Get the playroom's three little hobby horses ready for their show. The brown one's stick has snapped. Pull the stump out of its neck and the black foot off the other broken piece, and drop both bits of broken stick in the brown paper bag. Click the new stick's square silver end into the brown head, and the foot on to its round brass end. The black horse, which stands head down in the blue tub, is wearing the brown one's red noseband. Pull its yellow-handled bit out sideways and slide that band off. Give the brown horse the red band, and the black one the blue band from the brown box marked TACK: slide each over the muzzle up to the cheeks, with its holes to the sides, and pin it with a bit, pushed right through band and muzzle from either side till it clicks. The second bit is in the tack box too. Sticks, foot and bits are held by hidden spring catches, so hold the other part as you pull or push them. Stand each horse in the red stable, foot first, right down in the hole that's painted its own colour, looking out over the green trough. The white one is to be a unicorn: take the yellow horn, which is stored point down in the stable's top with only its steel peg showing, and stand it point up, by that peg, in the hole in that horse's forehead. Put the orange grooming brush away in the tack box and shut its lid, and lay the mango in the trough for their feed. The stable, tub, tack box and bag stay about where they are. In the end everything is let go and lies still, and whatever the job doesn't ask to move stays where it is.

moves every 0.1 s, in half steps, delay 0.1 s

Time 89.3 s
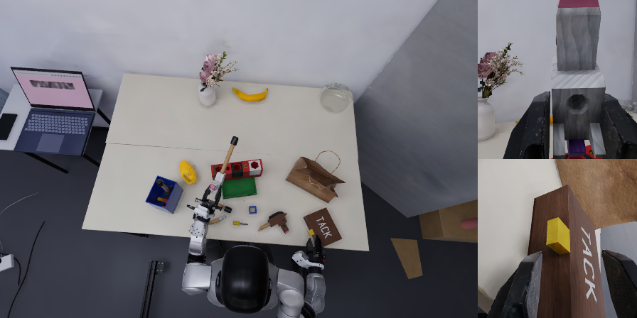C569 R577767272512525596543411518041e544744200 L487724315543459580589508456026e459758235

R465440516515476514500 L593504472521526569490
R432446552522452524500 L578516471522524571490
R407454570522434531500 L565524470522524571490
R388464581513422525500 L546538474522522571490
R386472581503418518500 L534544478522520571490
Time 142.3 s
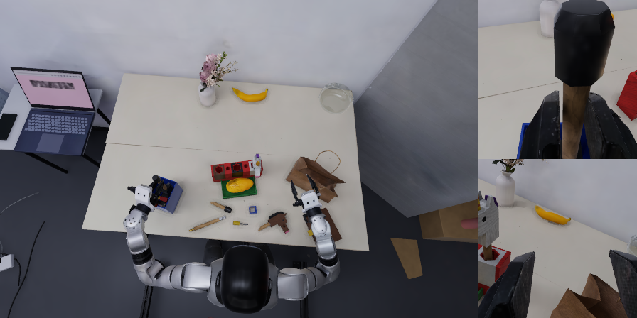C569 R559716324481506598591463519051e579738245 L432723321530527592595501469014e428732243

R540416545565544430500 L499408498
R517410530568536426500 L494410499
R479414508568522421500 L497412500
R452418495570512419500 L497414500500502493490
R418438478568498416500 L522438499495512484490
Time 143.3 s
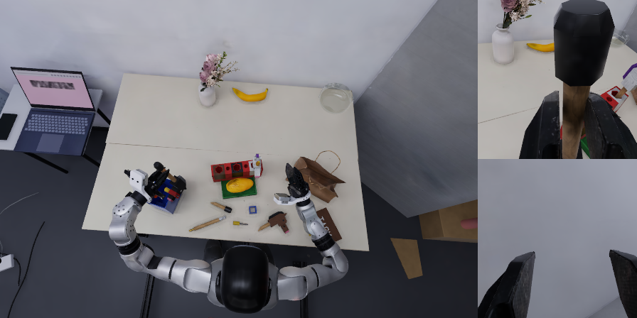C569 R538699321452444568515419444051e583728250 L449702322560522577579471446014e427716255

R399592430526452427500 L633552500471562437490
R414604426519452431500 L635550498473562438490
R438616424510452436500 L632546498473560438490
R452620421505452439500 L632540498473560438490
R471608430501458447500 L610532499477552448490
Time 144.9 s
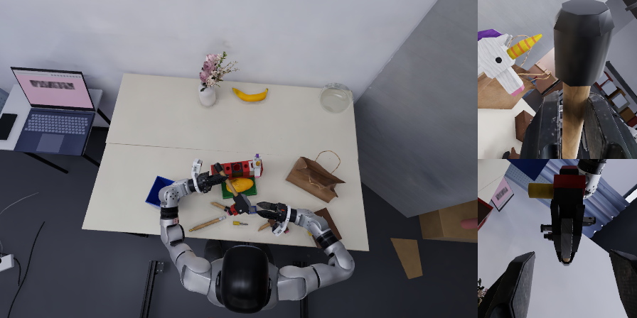C569 R518737297402497520490423437051e585723250 L493718322596480520497423437014e443735273

R500494500 L502494499
R500496500 L500496500
hold
hold
hold
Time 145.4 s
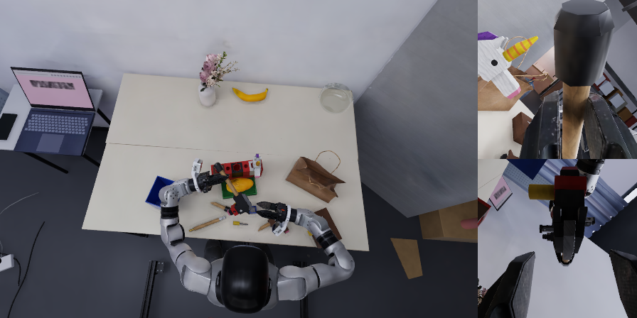C569 R518736297402496520490423437051e584723250 L493718322596478519495423436014e443735273

hold
R481502501499500506500
R464504501497500512500
R446504504497500512500
R440502506496500508500
R449500508
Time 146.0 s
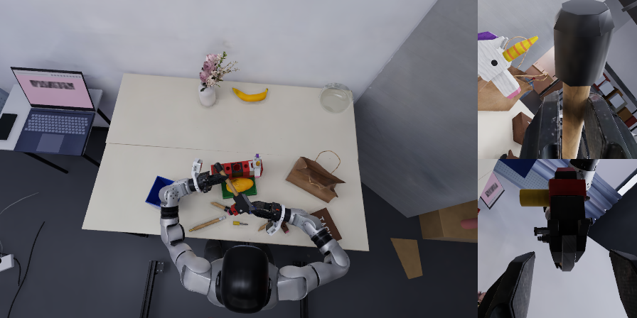C569 R511736298403489520496422437051e582727253 L493718322596478519495423436014e443735273

R459500505
R475502503
R481500501
R490502500
R492500499
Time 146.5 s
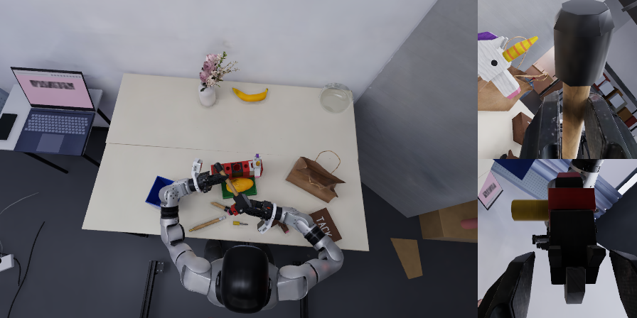C569 R505736299403490520495422437051e580730256 L493717322596478519495423436014e443734273

R496500498
R496500498
R496500498
R496500498
R496500498
hold
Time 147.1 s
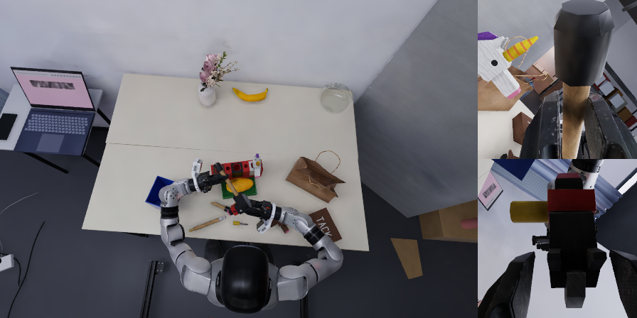C569 R505736299403490520495422438051e579731256 L493718322596478519495423436014e443734273

hold
R500500500500500500460
R500500500500500500460
R500500500500500500462
R500500500500500500475
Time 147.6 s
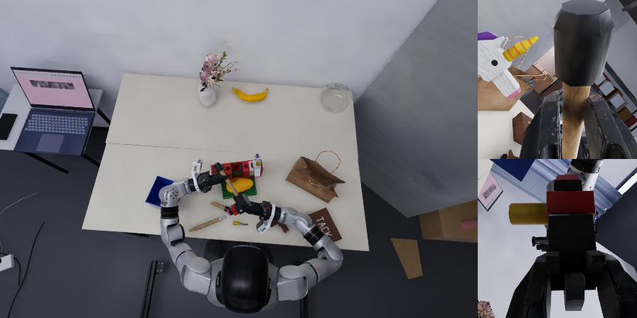C569 R505736299403490520495422438026e579731256 L493718322596478519495423436014e443734273

R500500500500500500475
R500500500500500500475
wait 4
L500500500500502500522
L500500500500500500522
L500502500500500500517
L502504499
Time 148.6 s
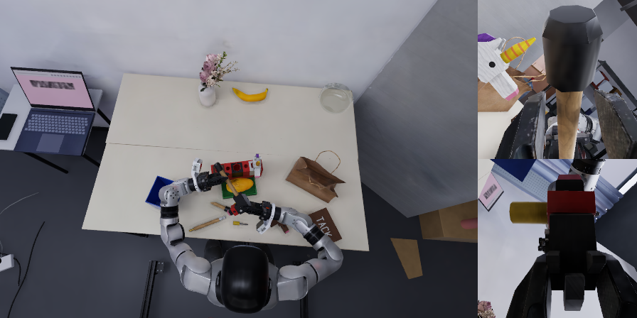C569 R505736299403490520495422438026e579731256 L493717322596478519495423436034e443734273

hold
hold
hold
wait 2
L493502497
L486506495
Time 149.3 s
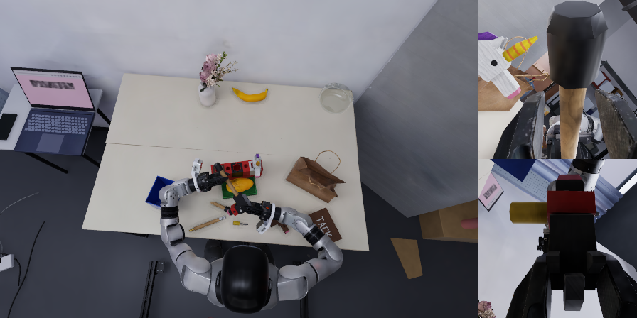C569 R505736299403490520495422438026e579731256 L493717322596478519495423436034e442735272

R500498503498500501490 L471514484504498502500
R500496503497500502490 L459522478512494506500
R499484516482498516490 L462518468532486514500
R499472526466498527490 L470512462551482520500
R503452535443496544490 L487502458570474525500
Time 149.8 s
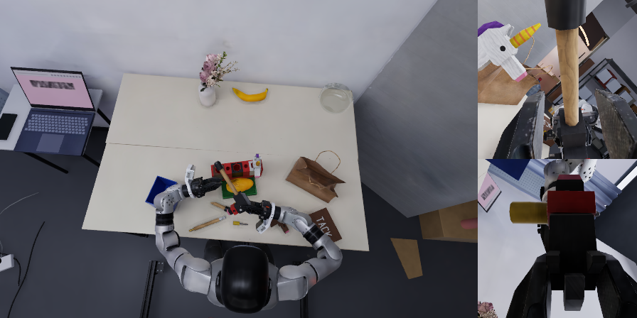C569 R504733301403484520502417445026e578731257 L486722316596480522502431427034e438738264

R509442536427494553490 L495496459583470529500
R513440535419490562490 L501492457588468530500
R515444534417490563490 L502494459588468533500
R509460536425492557490 L501496464577472528500
R503472538436492549490 L500496473565476525500
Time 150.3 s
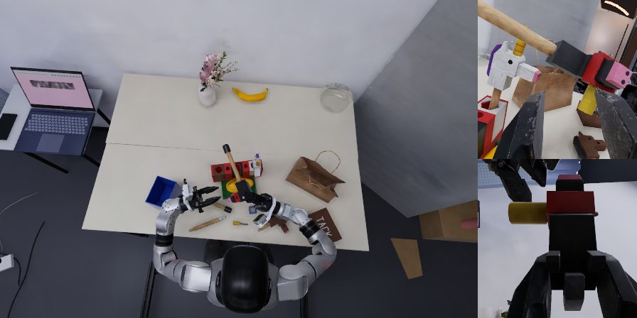C569 R506721309415458533543410495026e575733261 L485723307593484532530485406034e437744250

R498490528456494532490 L499498481543482518500
R498496521472496520490 L499502488528488514500
R499500508486498508490 L499504496513494508500
R497500502495496504490 L500506500506496505500
L498506501
